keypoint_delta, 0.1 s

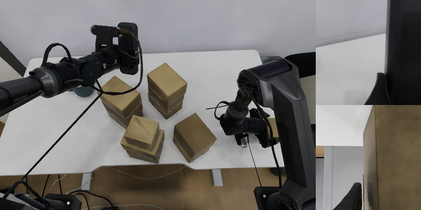R 412 705 276, 86 49 11, -13 1 99, 94. L -110 458 438, 34 55 76, 94 -15 -31, 62. Camera 770, -2 88 48, 100 3 0

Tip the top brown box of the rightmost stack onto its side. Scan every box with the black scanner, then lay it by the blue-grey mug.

R500500500501500495499500506 L500500500484503505516497495
